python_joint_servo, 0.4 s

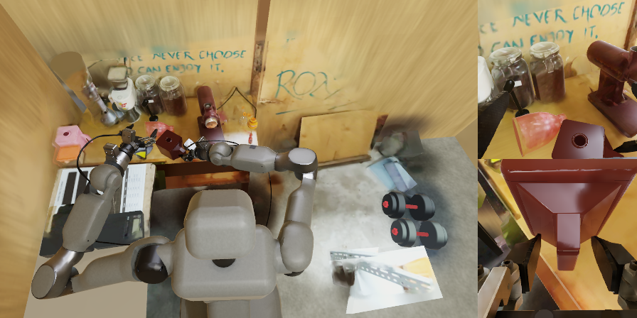R joints 22 73 -72 86 94 -23 14, 571 220 59, 42 64 -64, 84 -55 0, 49. L joints 82 -18 -65 -124 -85 33 -8, 544 332 313, 93 -25 -28, -26 -97 0, 100. Camera -155 -30 1235, 50 -2 -87, -3 -100 1
right.servo_j([0.385, 1.272, -1.258, 1.494, 1.635, -0.403, 0.236])
right.gripper.move(0.049)
left.servo_j([1.438, -0.311, -1.132, -2.158, -1.475, 0.578, -0.147])
left.gripper.move(0.100)

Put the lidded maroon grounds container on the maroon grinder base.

right.servo_j([0.388, 1.272, -1.259, 1.494, 1.634, -0.403, 0.235])
right.gripper.move(0.008)
